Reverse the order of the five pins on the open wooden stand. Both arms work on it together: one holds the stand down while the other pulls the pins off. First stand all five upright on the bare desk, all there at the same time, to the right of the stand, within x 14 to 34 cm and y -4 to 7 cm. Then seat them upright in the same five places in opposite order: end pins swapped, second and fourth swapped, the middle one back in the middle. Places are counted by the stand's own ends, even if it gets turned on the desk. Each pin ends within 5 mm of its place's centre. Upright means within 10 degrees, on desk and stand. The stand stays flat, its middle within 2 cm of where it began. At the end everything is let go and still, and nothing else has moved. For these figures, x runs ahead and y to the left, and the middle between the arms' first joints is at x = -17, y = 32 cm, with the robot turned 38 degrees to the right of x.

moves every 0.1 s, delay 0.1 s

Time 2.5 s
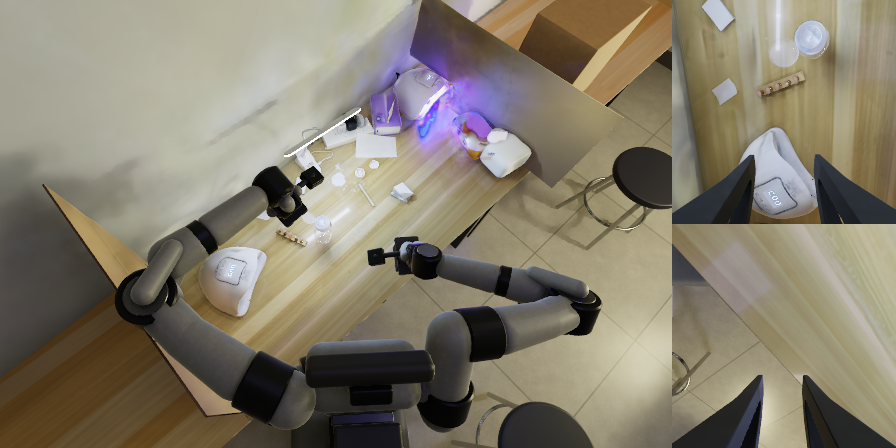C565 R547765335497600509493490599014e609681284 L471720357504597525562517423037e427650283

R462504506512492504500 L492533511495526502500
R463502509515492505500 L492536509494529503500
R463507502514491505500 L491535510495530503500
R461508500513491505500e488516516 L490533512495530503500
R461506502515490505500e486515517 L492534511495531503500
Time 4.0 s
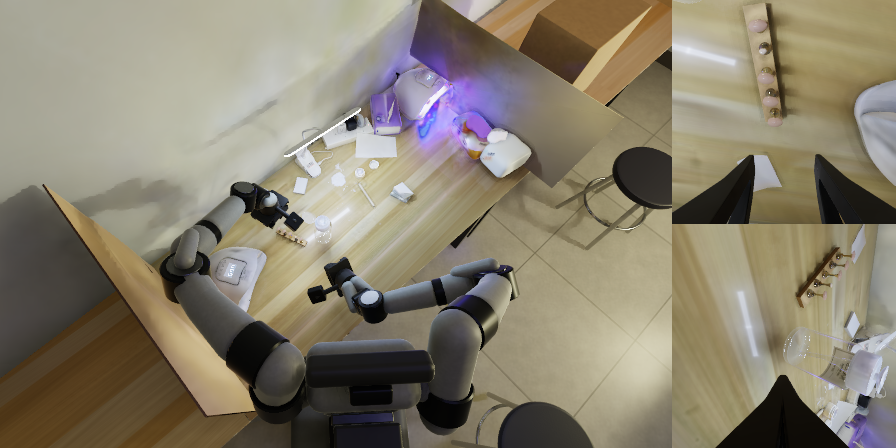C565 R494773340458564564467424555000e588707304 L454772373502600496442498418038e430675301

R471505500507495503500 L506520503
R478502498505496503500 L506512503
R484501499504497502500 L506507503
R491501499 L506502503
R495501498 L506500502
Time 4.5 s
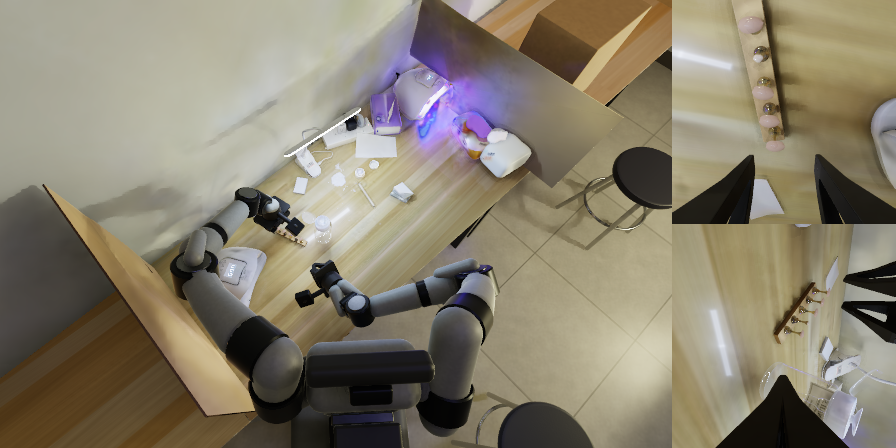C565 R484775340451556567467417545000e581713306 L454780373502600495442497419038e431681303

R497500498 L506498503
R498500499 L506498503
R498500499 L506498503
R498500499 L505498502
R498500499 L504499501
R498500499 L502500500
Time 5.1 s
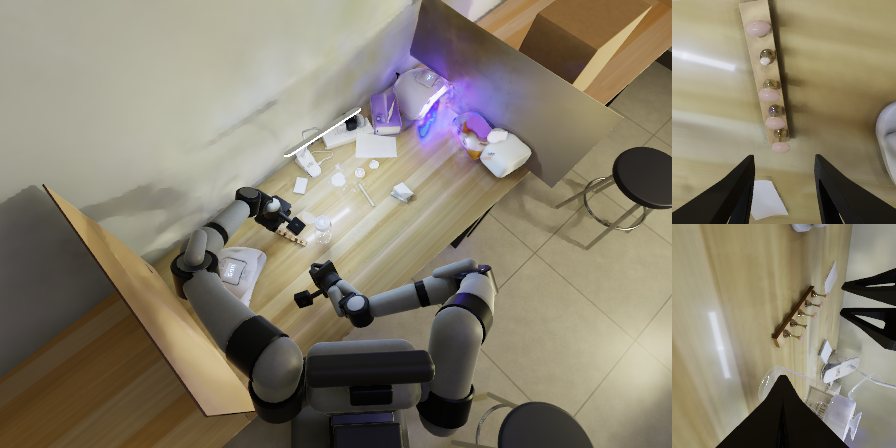C565 R483775340451556567467417545000e580714306 L455780374503600496442498419038e432681304

hold
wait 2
L503509502
L506519503
L506530501
L504535499
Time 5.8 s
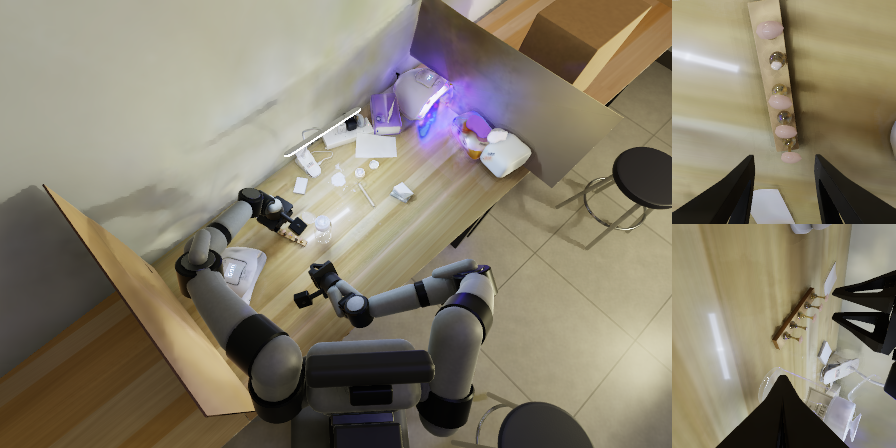C565 R483775340451556567467417545000e580714306 L456784375503600497442499419038e433684305

L502525499
L502515498
L501505500500500500476
L499500501500499500476
L498499501500499500486
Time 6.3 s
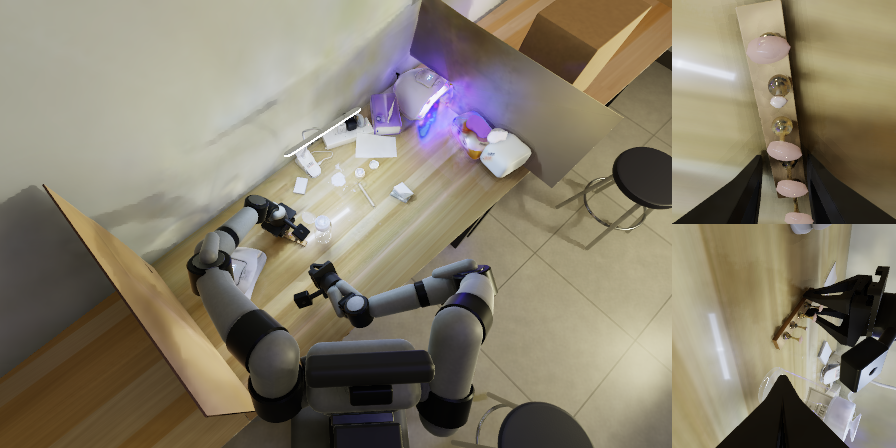C565 R483775340451556567467417545000e580714306 L457793375504600496441499419024e436690307

hold
hold
hold
L499500500500503500506
L499500501500506500500
L500500501500510500500
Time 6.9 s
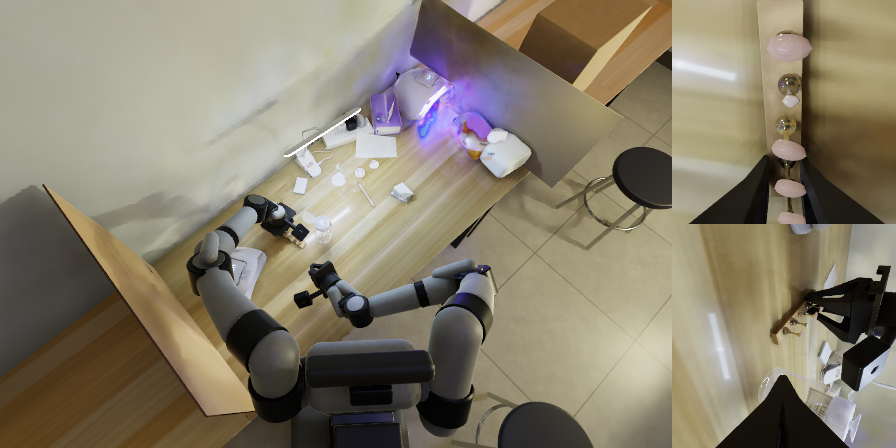C565 R483775340451556567467417545000e580714306 L457793375504600496440499420019e436690307

L502500501500514500500
L503501500499515499500
L503501501499515499500
L503501501500512499500
Re502504497 L504501500500509500500
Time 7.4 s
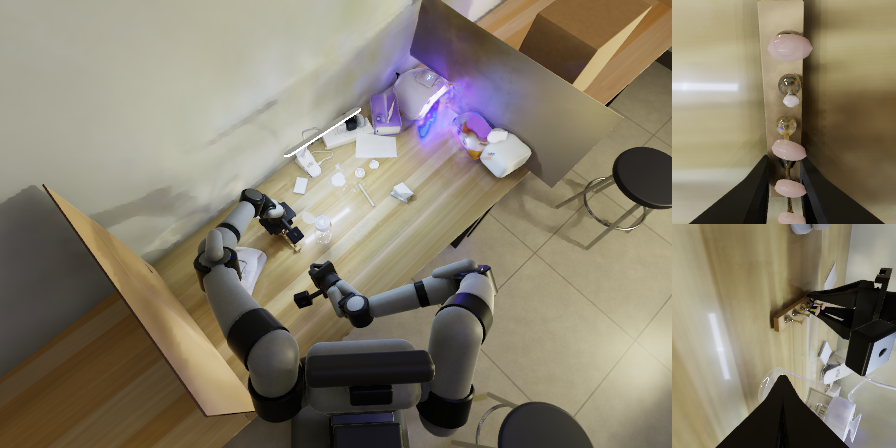C565 R483775340451556567467417545000e580714306 L456792375503600494423499436019e439692309

Re502504497 L503501500500504500516
R502502499 L502501500500501500516
R503500502 L501500500500500500512
R502500502
R501499502
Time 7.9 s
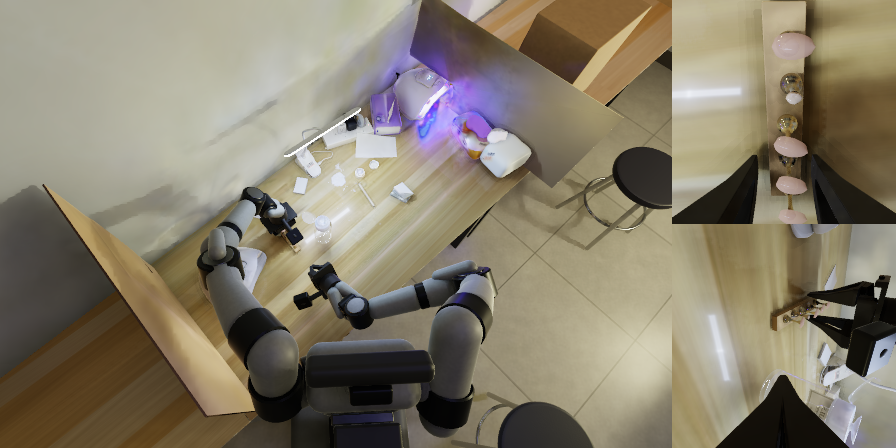C565 R482775339450555567467417544000e580715305 L457792375503600494420499440034e440692310

hold
hold
R497503506 L500496500
R493507512 L500491500
R488515521 L499477500
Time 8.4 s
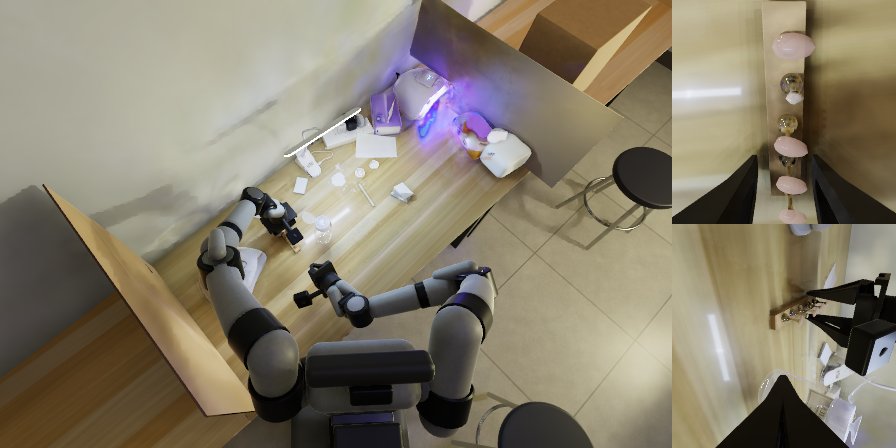C565 R482776341451555567467417544000e579715305 L458792375503600494420499440034e439691309

R482519524 L496463501500499500500
R481519524 L497456494499494500495
R482518522 L502455486498489499495
R485513513 L505468482497490499500
R489508508 L503480485497492500500
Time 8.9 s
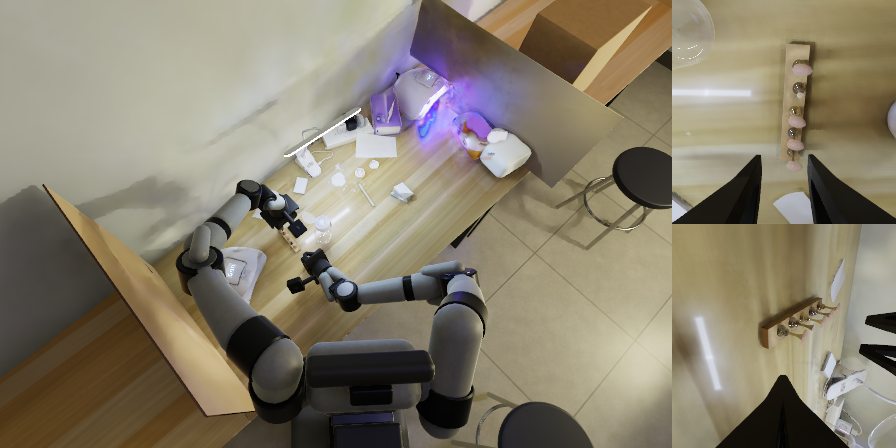C565 R476784354451555568466417544000e573720307 L462774372508599493425501434029e434680305

R493504501 L499492491498495501500
R496502500 L495499494
R498501499 L496500498
R498501499 L497501497
R497501499 L497501497
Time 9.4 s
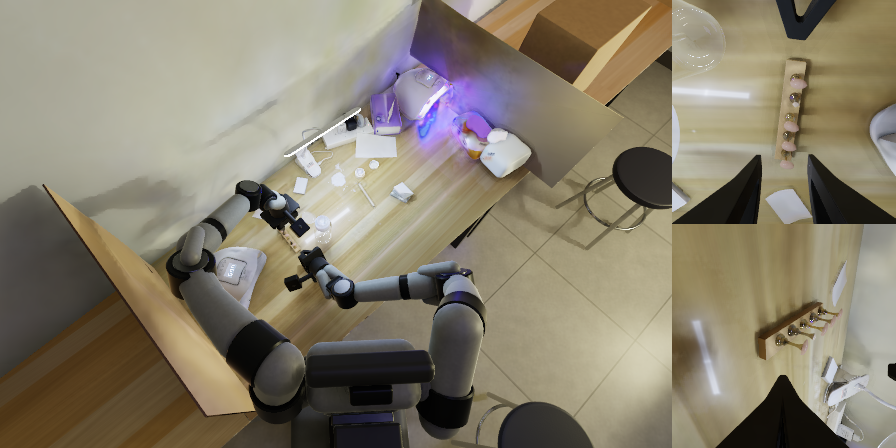C565 R474785355450555567467417544000e571721307 L463771370509599492428500430029e431676302

R498501499 L497500498
hold
hold
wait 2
R494503507 L498502502
R488506514 L497503504501500500500
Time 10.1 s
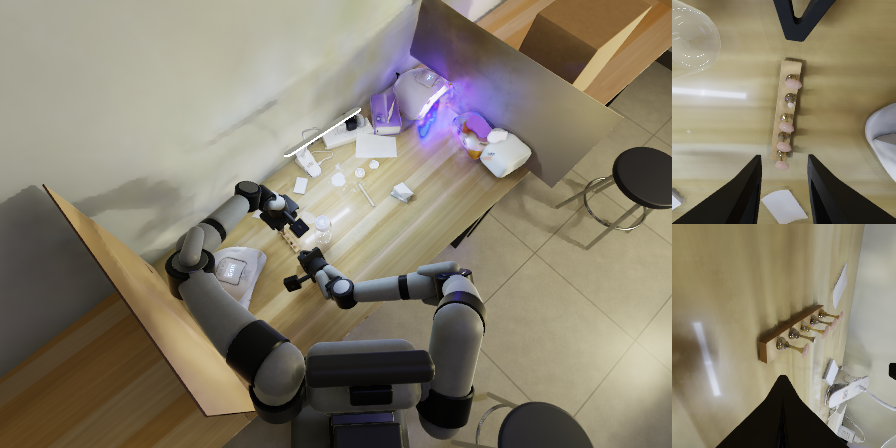C565 R474786355450555567467417544000e570722307 L462771369508599491429500430029e431676302

R487510514 L496504507502501501500
R488513510500498500500 L496506509502502501500
R493511504 L494508511503503502500
R497503502 L494509514504504501500
R498500501 L494510516503504501500
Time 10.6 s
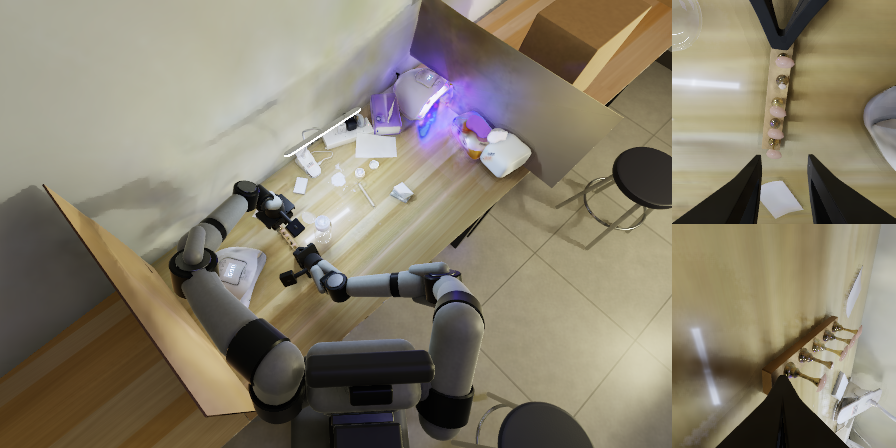C565 R470791360450557566466418545000e565724307 L457774372504600493428498430029e432678303

R498500501 L493511517503503501500
R500501501 L496512514503503501500
R500502501 L498512511503503500500
R500503500 L500511507502503500500
R500504500 L502510505
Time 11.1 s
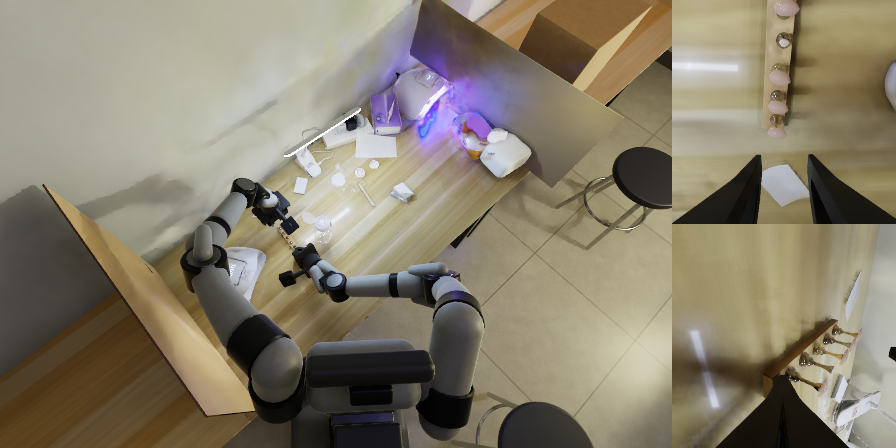C565 R469792360450556566466417544000e564725307 L452779378500600497426498433029e436683307

R501505500 L504513503
R501506499 L505516502
R502507498 L504511500
R502508499 L504504500
R503508498 L504500502
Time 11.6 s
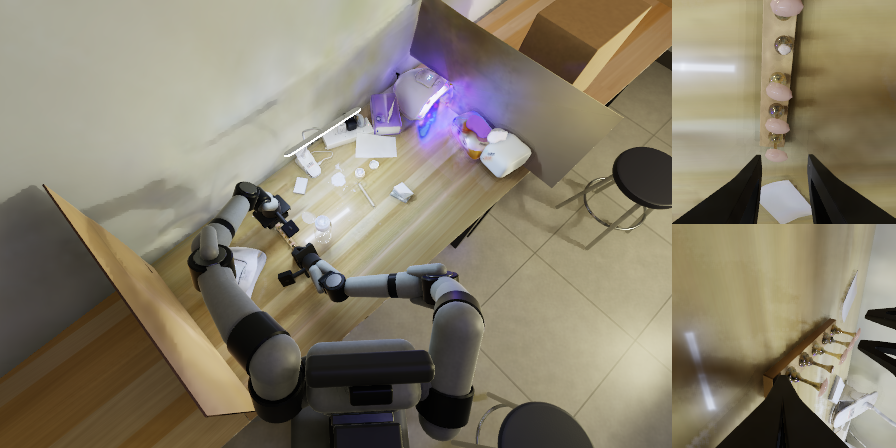C565 R468792361449554567467416543000e563726307 L452785378500600497426497433029e437686308

R503507497 L504499503
R504506497 L504499503
R504506497 L503500502
R504506497
R504506498
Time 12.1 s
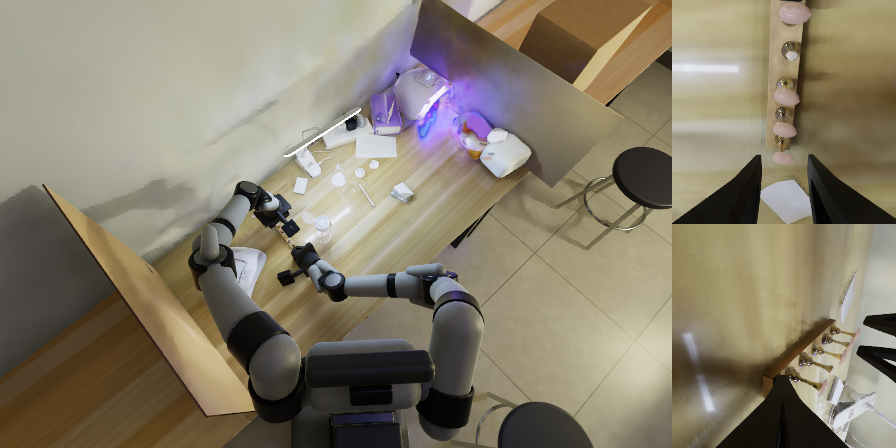C565 R468792361449554567467416543000e563726307 L453784379500600497425499434029e438687308

R503506498
R503506498
R503505498
R503505498
R503505498
R503505498
R503505498
R503505498
R503505498
R503505498 L500508500
R502504498 L500515501
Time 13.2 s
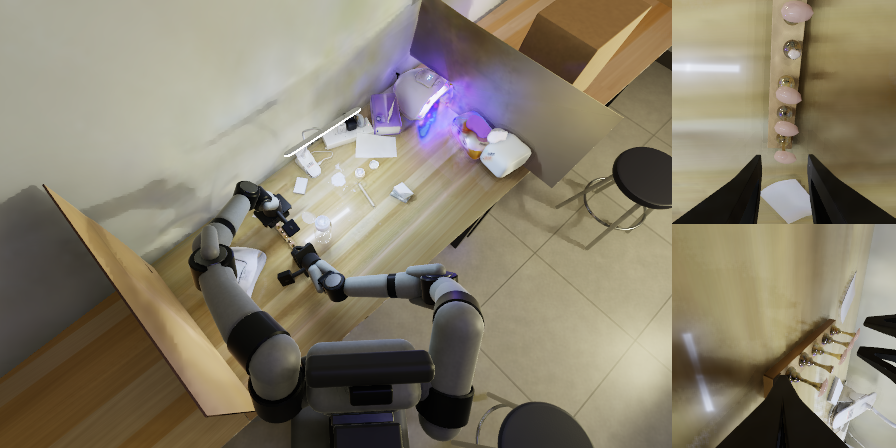C565 R468792361449554567467416543000e563726307 L453785379500600498425499434029e438687309

R502504499 L501517499
R502504499 L502515498
R502503499 L502508500500500500492
R502504499 L501504500500500500492
R502504499 L500501500500500500481
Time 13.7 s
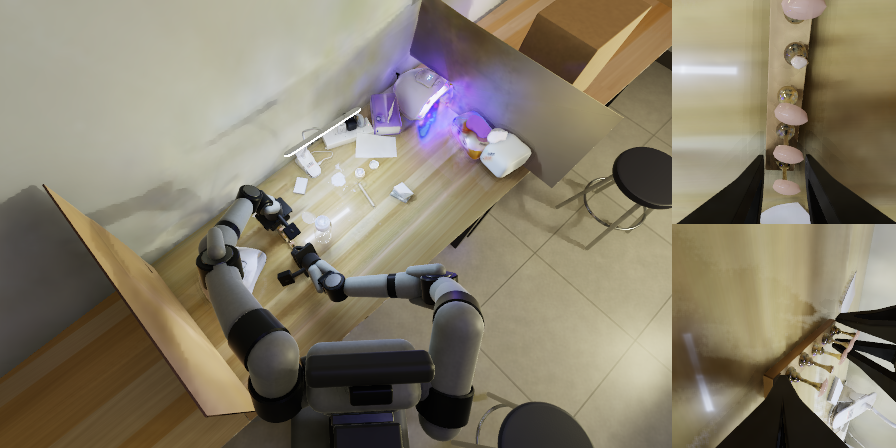C565 R468792361449554567467416543000e563726307 L453791379500600498425499434023e440691310

R502504499 L500500500500500500487
R502504499 L499500500500500500494
R502503499
R502503499
R502504499
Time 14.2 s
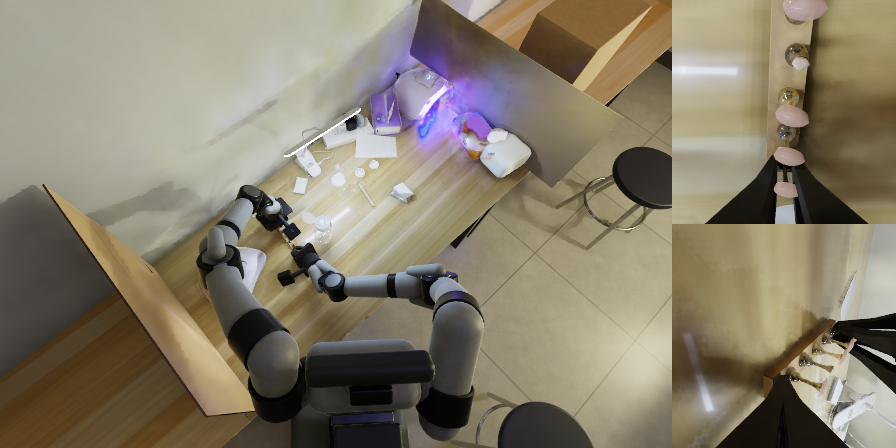C565 R468792361449554567467416543000e563726307 L453791379500600498425499434009e440691310

R502504499 L498497500
R502504499 L497494500500499501500
R502504499 L497489500
R502504499 L497485501
R502504499 L496490501
R502504499 L496496499
R502504499 L496500498
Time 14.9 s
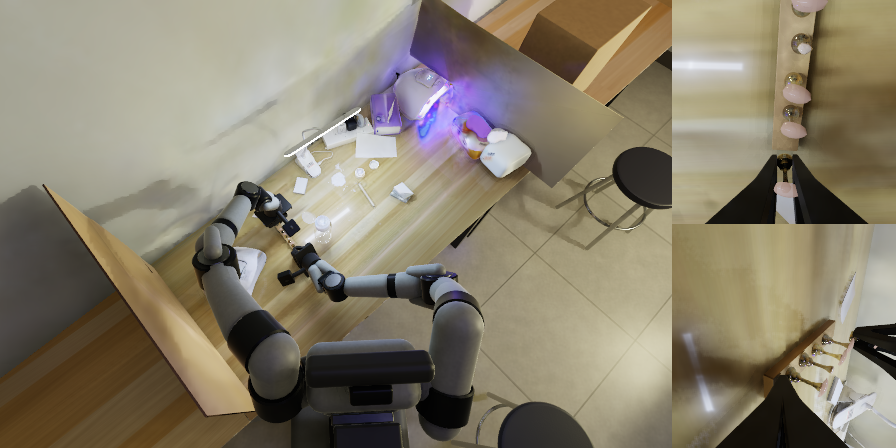C565 R468792361449554567467416543000e563726307 L453786380501600499425500434009e439688309

R502503499 L497501497
R502504499 L497501497
R502504499 L497501498
R502503499 L498500499
R502503499
R502504499
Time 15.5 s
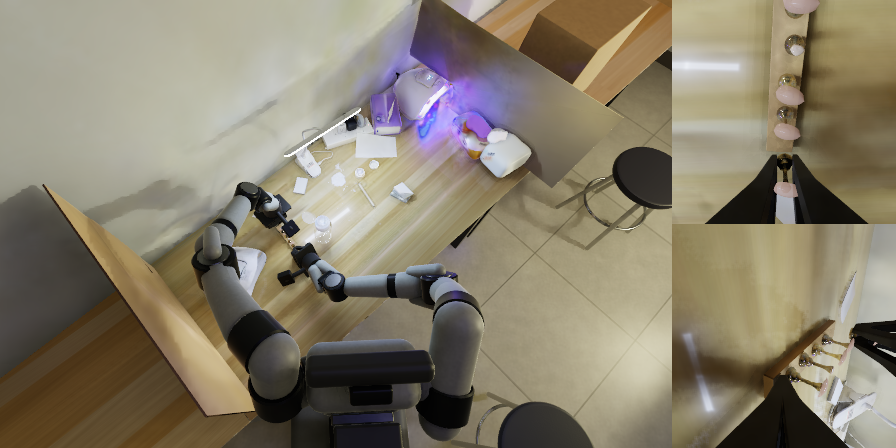C565 R468792361449554567467416543000e563726307 L453786380500600498425499434009e438688309

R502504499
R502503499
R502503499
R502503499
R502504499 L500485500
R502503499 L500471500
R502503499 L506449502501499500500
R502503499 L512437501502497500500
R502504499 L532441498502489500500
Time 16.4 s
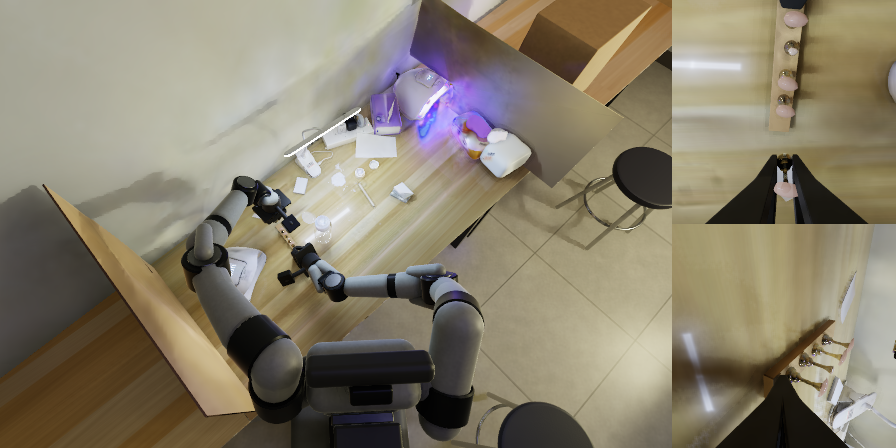C565 R468792361449554567467416543000e563726307 L454774379500600497426498432006e436680307

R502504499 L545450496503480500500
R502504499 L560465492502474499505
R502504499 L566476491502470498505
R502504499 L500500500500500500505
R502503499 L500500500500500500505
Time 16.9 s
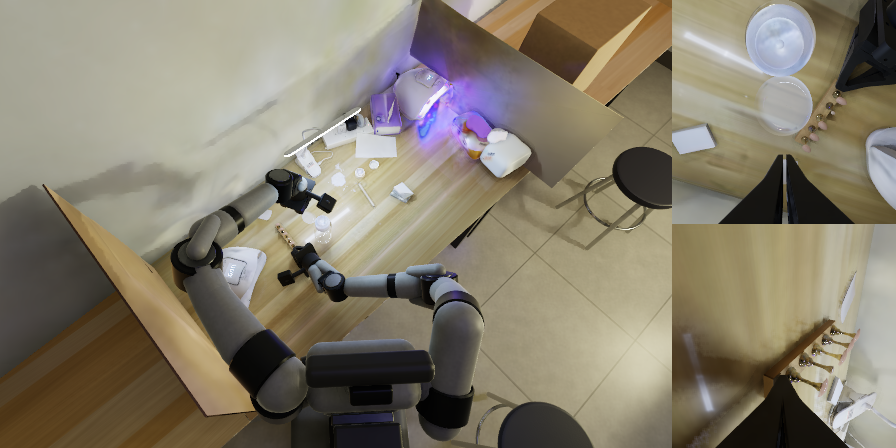C565 R468792361449554567467416543000e563726307 L478755377503600501454502411002e437666303

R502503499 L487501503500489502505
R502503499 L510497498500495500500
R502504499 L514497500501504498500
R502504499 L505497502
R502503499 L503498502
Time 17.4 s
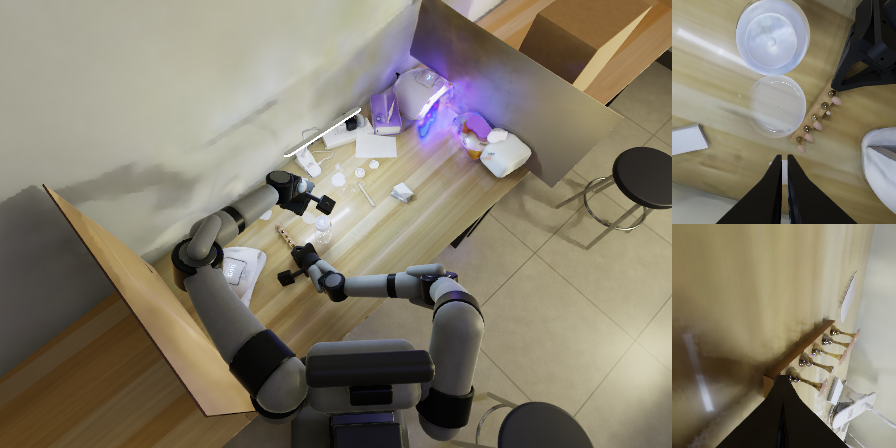C565 R468792361449554567467416543000e563726307 L474756376500600500459500409003e437666303

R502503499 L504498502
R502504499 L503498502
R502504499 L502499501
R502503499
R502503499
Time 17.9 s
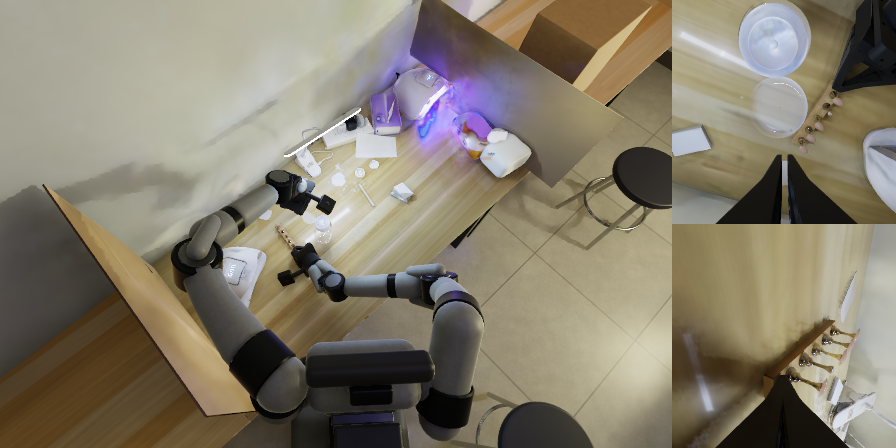C565 R468792361449554567467416543000e563726307 L475756376501600500459500409003e437666303

R502503499
R502504499
R502504499 L494502501500505500525
R502504499 L487504501500510500525
R502505499 L473509503500517500515
R502505499 L462515504499522501500
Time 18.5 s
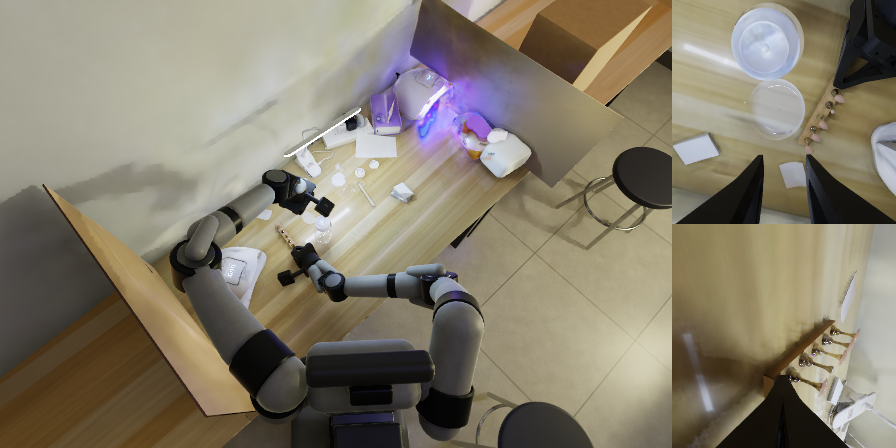C565 R468792361449554567467416543000e563726307 L474756376502600500447502415027e436667303

R502505499 L459525505499521501500
R502505499 L463532504499520500500
R502505499 L475541503498513500500
R502505499 L487546503498506500500
R502505499 L500541502
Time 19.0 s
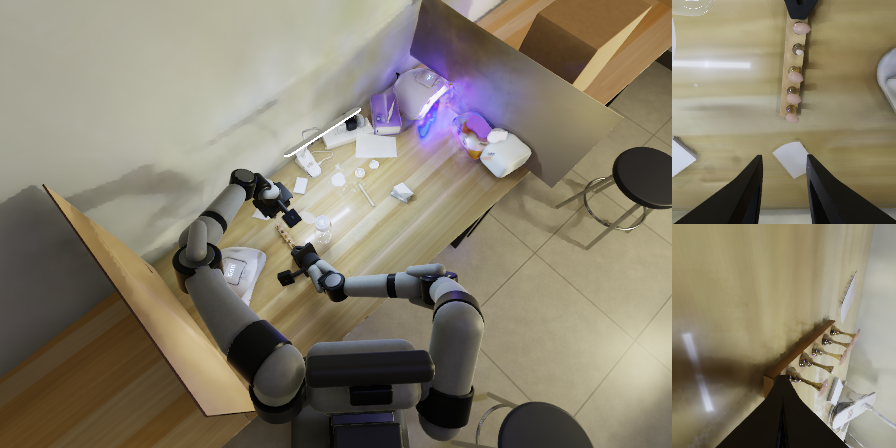C565 R468792361449554567467416543000e563726307 L455769379501600499424500435027e435676305

R502505499 L504534500
R502505499 L503524501
R502505499 L500519501
R502505499 L501511500
R502505499 L501506499
